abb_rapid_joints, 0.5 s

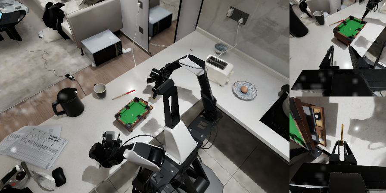R joints 25 101 -73 31 17 20, 321 -132 83, 4 46 -89, 9 -89 -45, 11. L joints 29 63 -30 1 -68 47, 260 278 190, 60 -69 -41, -75 -66 1, 42. Camera -158 469 1154, 41 -42 -81, -72 -69 0
T_ROB_R: MoveAbsJ [25.2,101.5,-73.3,31.2,17.0,20.4], vmax, fine, tool0;
T_ROB_R: g_MoveTo 11.3;
T_ROB_L: MoveAbsJ [28.9,63.4,-29.6,0.5,-68.4,47.3], vmax, fine, tool0;
T_ROB_L: g_MoveTo 42.4;

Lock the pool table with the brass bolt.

T_ROB_R: MoveAbsJ [25.5,104.2,-83.9,39.3,25.2,38.1], vmax, fine, tool0;
T_ROB_R: g_MoveTo 0.0;
T_ROB_L: g_MoveTo 41.7;
